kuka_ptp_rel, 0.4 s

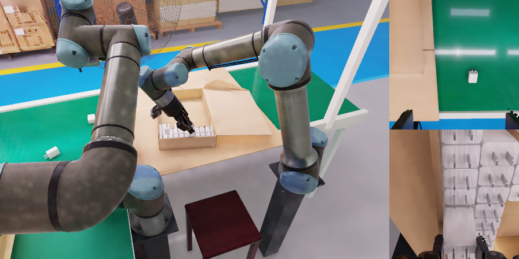R joints 135 -71 95 -85 -105 154, 277 60 130, -14 -53 -84, 97 -25 -1, 34. L joints 74 -126 112 -103 -82 -14, 373 377 417, 47 2 -88, -1 100 2, 88. Camera -547 330 906, 70 -24 -67, -32 -95 1

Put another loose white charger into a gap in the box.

R: PTP_REL {A1 0.42, A2 1.33, A3 -0.90, A4 1.05, A5 -0.54, A6 0.88}
R: GRIP(0.0)
